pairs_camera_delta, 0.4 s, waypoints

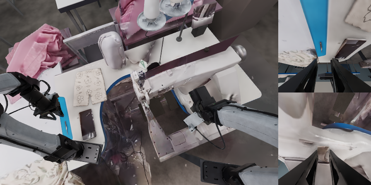R 314 94 641, 32 10 94, -65 -70 30, 30. L -419 123 656, 22 68 70, 92 -38 8, 38. Camera 712, -7 -34 -94

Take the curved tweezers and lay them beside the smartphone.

R: position x=-33 y=+21 z=-59 rotation rx=-2.2 ry=-1.9 rz=-5.8 grip=-30 | L: position x=+97 y=-25 z=-40 rotation rx=-0.9 ry=-0.1 rz=-2.2 grip=+25
